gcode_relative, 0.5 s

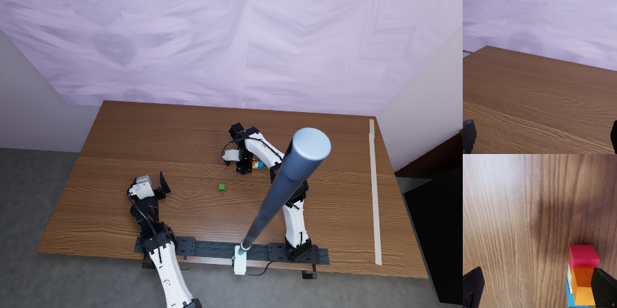R 356 -35 82, -2 0 -100, 100 -1 -2, 71. L 223 336 206, 95 29 -11, 29 -95 7, 96. Camera -100 18 1009, 49 1 -87, 5 -100 2

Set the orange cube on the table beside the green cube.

T1 G91 G1 X21.5 Y-23.9 Z3.9 A0.0 B0.1 C-0.6 S71.4
T2 G91 G1 X0.0 Y0.0 Z0.0 A0.0 B0.0 C0.0 S96.2
